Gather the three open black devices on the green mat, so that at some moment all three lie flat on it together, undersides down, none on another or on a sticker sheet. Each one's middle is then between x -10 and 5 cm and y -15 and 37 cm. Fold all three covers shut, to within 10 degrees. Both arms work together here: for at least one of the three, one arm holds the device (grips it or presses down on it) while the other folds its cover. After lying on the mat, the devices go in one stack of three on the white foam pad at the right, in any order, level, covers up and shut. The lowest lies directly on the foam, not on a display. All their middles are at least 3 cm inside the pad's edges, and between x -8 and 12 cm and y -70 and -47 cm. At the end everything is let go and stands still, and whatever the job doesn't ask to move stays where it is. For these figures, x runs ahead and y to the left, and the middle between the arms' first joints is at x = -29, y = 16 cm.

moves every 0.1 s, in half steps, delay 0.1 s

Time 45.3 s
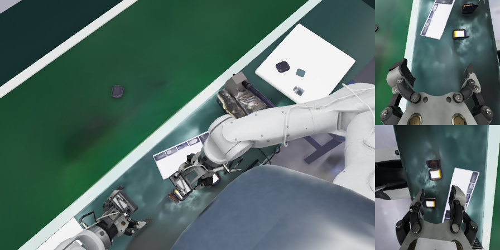C570 R495737287461587470440500580062e596667319 L455739275551558564571514431121e419655170

R485512484502494501500 L505500504
R486508488502494501500 L505500504
R489506491 L505502504
R491506492500496500500 L503502503500502500500
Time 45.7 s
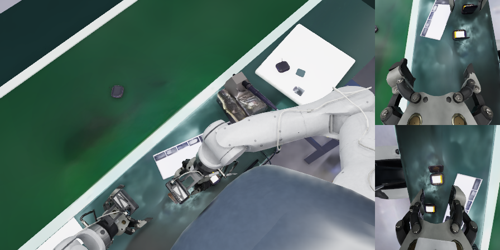C570 R492739285461587469437500578062e593670319 L456739275551557564571514431121e419656171

R491506492 L503500503
R490506494500496500500 L503500503
R490506494 L505500504
R494502498 L503502503
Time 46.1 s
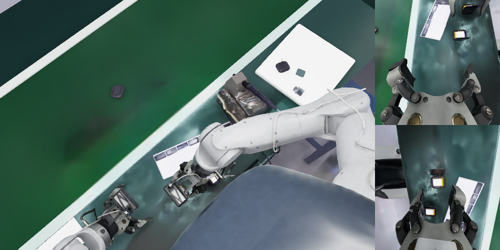C570 R491741283462587468435500576062e591671319 L456739276551557564571514431121e419656171

hold
hold
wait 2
R496520499 L514510512
R491542495 L529520525
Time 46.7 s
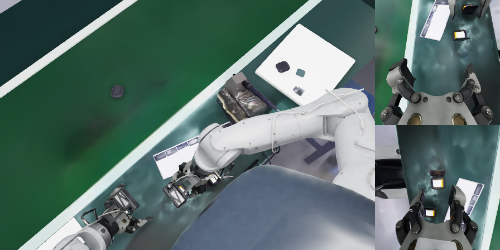C570 R490742283462587468435499576062e590672318 L457739277551558564571515431121e419657173

R493548489 L536524528501502498500
R496538489 L530522523
R497528492 L523520520
R498520493 L518516516
